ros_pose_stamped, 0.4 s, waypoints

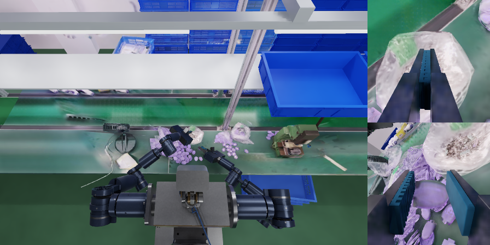R 431 -88 92, 64 71 -29, 37 -61 -70, 27. L 546 -9 118, 52 -55 -65, -72 -69 1, 0. Camera -101 21 1365, 51 2 -86, 1 -100 -1
right_pose: {position: {x: 0.4306, y: -0.0876, z: 0.0924}, orientation: {x: -0.802, y: -0.007, z: -0.402, w: 0.442}}
right_gripper: {position: 0.0269}
left_pose: {position: {x: 0.5456, y: -0.0087, z: 0.1178}, orientation: {x: 0.835, y: -0.355, z: 0.386, w: 0.168}}
left_gripper: {position: 0.0000}

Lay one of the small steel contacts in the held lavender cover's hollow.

right_pose: {position: {x: 0.4254, y: -0.0889, z: 0.1279}, orientation: {x: -0.730, y: 0.170, z: -0.352, w: 0.561}}
right_gripper: {position: 0.0156}
left_pose: {position: {x: 0.5292, y: -0.0131, z: 0.1611}, orientation: {x: 0.827, y: -0.375, z: 0.382, w: 0.174}}
